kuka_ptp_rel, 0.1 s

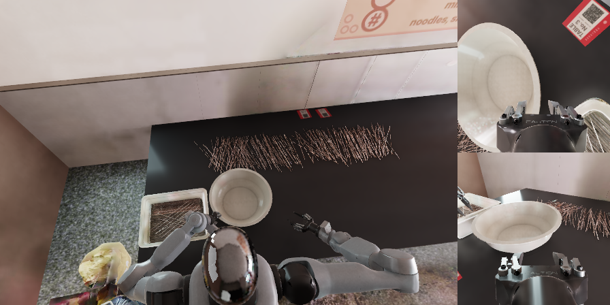R joints -102 4 15 92 65 33 -21, 364 -371 197, 68 55 -49, 61 -79 -4, 60. L joints 41 -54 17 -112 53 6 67, 407 44 164, 34 -33 -88, -64 61 -47, 45. Camera -87 -3 1543, 57 -3 -82, -10 -99 -3

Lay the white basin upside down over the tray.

R: PTP_REL {A1 0.05, A2 0.30, A3 0.08, A4 -0.09, A5 -0.08, A6 -0.06, A7 -0.15}
R: GRIP(60.8)
L: GRIP(45.5)
